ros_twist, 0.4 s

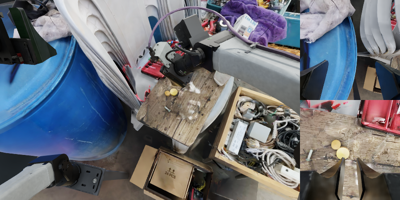R 383 23 70, 19 53 -83, 97 -23 7, 21. L 276 364 305, 82 1 -57, 2 -100 0, 87. Camera 62 0 558, 42 18 -89, 20 -97 -10

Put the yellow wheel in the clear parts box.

right_twist: {linear: {x: 0.001, y: 0.001, z: 0.001}, angular: {x: 0.00, y: -0.01, z: 0.00}}
right_gripper: {position: 0.021}
left_twist: {linear: {x: 0.000, y: 0.000, z: 0.000}, angular: {x: 0.00, y: 0.00, z: 0.00}}
left_gripper: {position: 0.087}
